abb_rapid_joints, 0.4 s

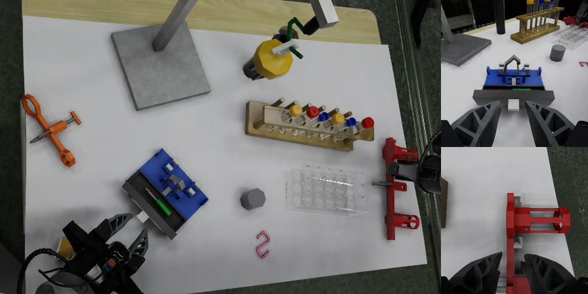R joints -99 -27 75 -66 62 39 12, 309 -562 36, 30 -2 -95, -16 -99 -3, 27. L joints 47 -44 36 -105 -41 -20 41, 227 6 72, 57 -67 -49, -76 -64 -1, 26. Camera 149 203 924, 22 -38 -90, -10 -93 37
T_ROB_R: MoveAbsJ [-98.8,-26.9,75.1,-65.7,62.5,38.9,11.8], vmax, fine, tool0;
T_ROB_R: g_MoveTo 26.6;
T_ROB_L: MoveAbsJ [47.3,-43.6,36.3,-105.5,-41.0,-20.5,40.8], vmax, fine, tool0;
T_ROB_L: g_MoveTo 25.8;

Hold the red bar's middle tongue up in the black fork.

T_ROB_R: MoveAbsJ [-95.6,-28.8,72.9,-62.7,60.4,38.3,13.2], vmax, fine, tool0;
T_ROB_R: g_MoveTo 26.2;
T_ROB_L: g_MoveTo 26.7;
